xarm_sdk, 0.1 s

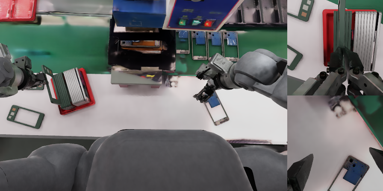R 279 -199 146, 5 19 -98, 86 -50 -5, 87. L 276 410 183, 18 7 -98, 35 -93 0, 6. Camera 110 24 880, 18 0 -98, 2 -100 0
right.set_servo_cartesian([278.5, -199.4, 146.3, -177.1, -11.1, 59.4])
right.set_gripper_position(843)
left.set_servo_cartesian([276.0, 409.7, 183.3, 179.9, -10.8, 20.8])
left.set_gripper_position(62)

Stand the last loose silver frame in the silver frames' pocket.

right.set_servo_cartesian([266.2, -243.2, 115.2, -177.3, -7.1, 45.4])
right.set_gripper_position(850)
left.set_servo_cartesian([275.8, 410.0, 183.9, 179.9, -10.8, 20.8])
left.set_gripper_position(0)
